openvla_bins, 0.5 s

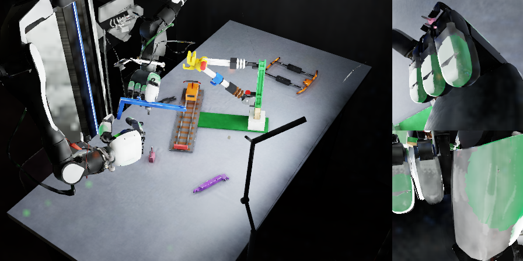R -217 -31 1311, -5 -89 44, -94 -10 -31, 33, tips 33 101 73, 35 44 78, 22 75 8, 38 73 -4, 53 71 -16. L -138 -80 1346, 42 62 -66, -28 78 56, 10, tips 28 -91 76, 26 -53 78, 19 -74 16, 36 -73 4, 52 -73 -7. Camera 1044, 0 -71 -70

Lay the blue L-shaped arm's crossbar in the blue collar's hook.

128 115 137 118 129 127 102 128 128 128 128 128 128 128 128 128 128 128 128 128 128 128 128 128 128 128 128 129 0 128 128 128 128 128 128 128 128 128 128 128 128 128 128 128
